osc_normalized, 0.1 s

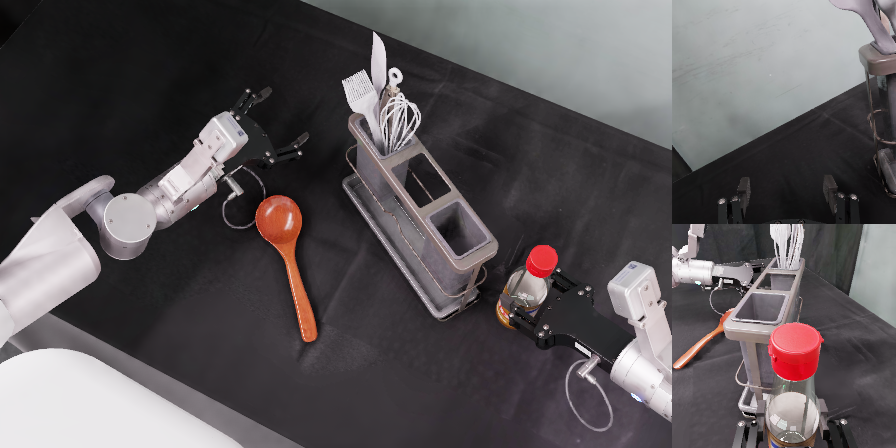R 496 -143 99, 31 90 -31, 95 -32 -1, 47. L 579 237 77, 95 -28 -14, -31 -89 -33, 71. Camera 69 -120 1003, 39 21 -89, 47 -88 0

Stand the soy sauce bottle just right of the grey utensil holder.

[0.001, -0.003, -0.039, 0.000, 0.000, 0.000, 0.18, 0.000, 0.000, 0.000, 0.000, 0.000, 0.000, -1.00]
